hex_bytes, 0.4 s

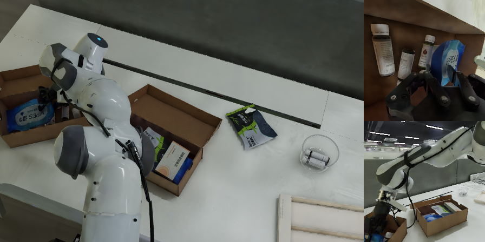R -460 1195 747, -61 75 -24, -70 -66 -27, 36. Camera 1253, 0 86 50, 100 0 0

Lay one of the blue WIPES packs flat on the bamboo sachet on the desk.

82B92066E7A08097EFFFF
